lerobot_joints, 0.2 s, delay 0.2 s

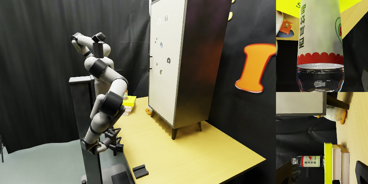R joints 37 95 -67 -118 120 -37 -89, 46 -191 130, 85 53 0, 0 0 -100, 66. L joints -60 130 -110 -137 -114 11 -8, 197 361 280, 70 10 -71, -14 99 0, 89. Camera -110 -893 672, 35 87 -34, 93 -37 0
{"right_j1.pos": 37.2, "right_j2.pos": 95.3, "right_j3.pos": -66.7, "right_j4.pos": -118.1, "right_j5.pos": 119.8, "right_j6.pos": -36.5, "right_j7.pos": -89.3, "right_grip.pos": 73, "left_j1.pos": -60.2, "left_j2.pos": 129.6, "left_j3.pos": -110.2, "left_j4.pos": -136.7, "left_j5.pos": -114.3, "left_j6.pos": 10.5, "left_j7.pos": -8.0, "left_grip.pos": 99}

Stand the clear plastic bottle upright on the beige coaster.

{"right_j1.pos": 37.2, "right_j2.pos": 95.3, "right_j3.pos": -66.7, "right_j4.pos": -118.1, "right_j5.pos": 119.8, "right_j6.pos": -36.5, "right_j7.pos": -89.3, "right_grip.pos": 73, "left_j1.pos": -62.8, "left_j2.pos": 134.1, "left_j3.pos": -112.1, "left_j4.pos": -137.8, "left_j5.pos": -116.7, "left_j6.pos": 9.0, "left_j7.pos": -5.2, "left_grip.pos": 100}
